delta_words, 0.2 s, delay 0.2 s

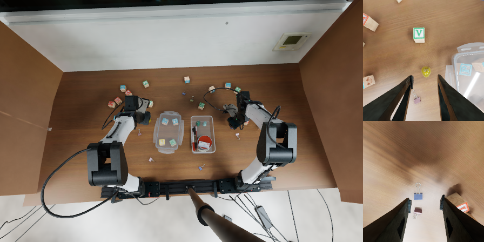R 305 880 326, 3 100 5, 85 -5 53, 51. L -200 840 353, 9 90 42, 98 0 -20, 42. Camera 918, 0 93 36, 100 0 0

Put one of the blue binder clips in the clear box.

R left 6 down 24 near 11 tipnear 3 ccw 1 tipleft 2 open 1 L right 3 down 2 away 2 tipnear 2 ccw 1 open 1
